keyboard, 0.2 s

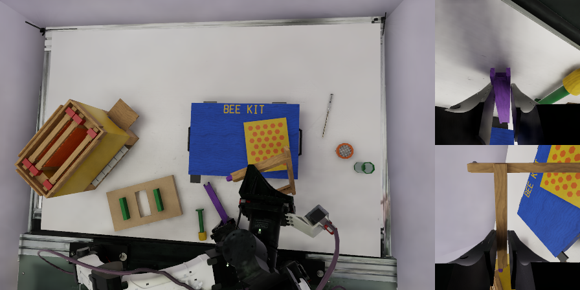R 0 595 -29, 17 49 86, 16 84 -51, 13. L -86 871 -194, -1 100 3, -87 1 -49, 20. Camera 896, -13 99 5, 99 13 0

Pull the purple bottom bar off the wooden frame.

R> x13 L> f6 x20
